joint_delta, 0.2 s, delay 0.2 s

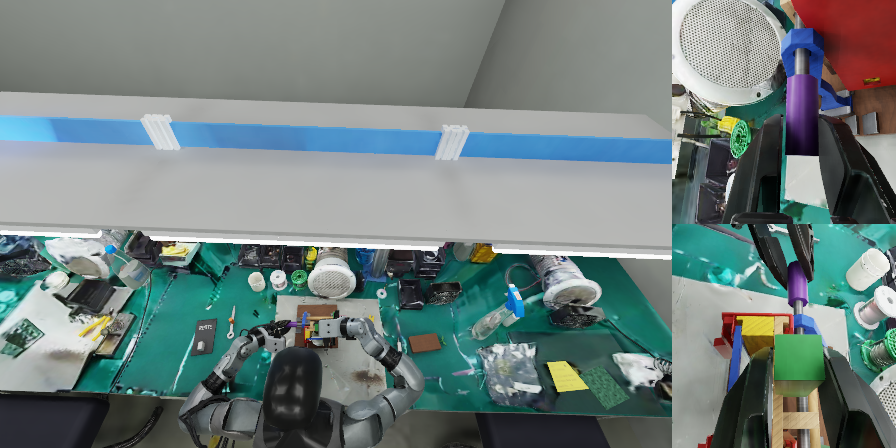R joints -57 -56 29 -26 30 30 53, 264 -2 185, 13 82 -55, 94 8 34, 21. L joints -9 62 -4 -32 4 2 -37, 280 104 137, 60 -66 -44, -63 -6 -77, 18. Camera -48 -66 1090, 64 3 -76, 7 -100 2

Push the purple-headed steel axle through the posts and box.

R505498500490500503491479 L453507486489443567447482
